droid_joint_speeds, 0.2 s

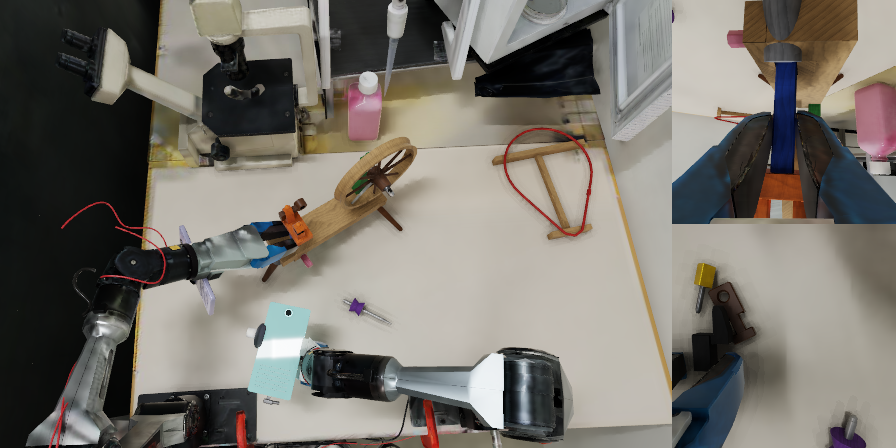R joints 79 92 -57 -8 44 148, 88 45 20, 14 26 -95, 96 -28 7, 36. L joints 0 77 -48 -53 54 47, 310 52 157, 31 -71 -64, 90 43 -5, 16. Camera 46 -24 984, 32 -1 -95, -7 -100 -1

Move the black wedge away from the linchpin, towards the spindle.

[0.01, 0.00, 0.00, -0.02, 0.00, 0.01, 1.00, 0.00, 0.00, 0.00, 0.00, 0.00, 0.00, 1.00]
